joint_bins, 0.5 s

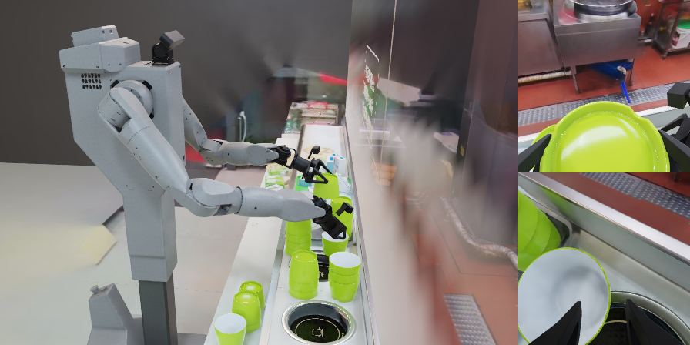R joints -48 -24 64 58 -59 -35 8, 778 -52 112, 48 48 -74, 54 -82 -18, 36. L joints 25 27 -38 -98 45 31 -27, 722 78 299, 91 -23 -36, -25 -97 -1, 82. Torso joints -65. Base. Camera 644 -1770 989, -10 93 -34, 99 11 0

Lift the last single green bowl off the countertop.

121 143 135 99 134 134 140 103 139 133 129 153 128 117 149 214 128 128 128 128
